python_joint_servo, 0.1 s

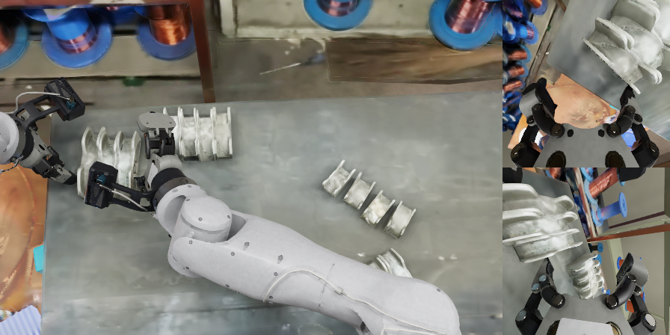R joints -2 -100 -9 -60 -54 8 38, 564 238 86, 72 51 -47, 63 -21 75, 121. L joints 152 43 -130 -61 -6 -40 -37, 554 400 43, 26 -19 -95, -73 -68 -6, 120. Camera 186 26 1081, 33 3 -94, 8 -100 0
right.servo_j([-0.034, -1.748, -0.163, -1.047, -0.938, 0.140, 0.661])
right.gripper.move(0.121)
left.servo_j([2.653, 0.756, -2.275, -1.064, -0.110, -0.690, -0.648])
left.gripper.move(0.120)

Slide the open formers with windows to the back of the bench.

right.servo_j([-0.033, -1.717, -0.166, -1.079, -0.943, 0.146, 0.661])
left.servo_j([2.660, 0.752, -2.275, -1.048, -0.100, -0.703, -0.637])
left.gripper.move(0.121)
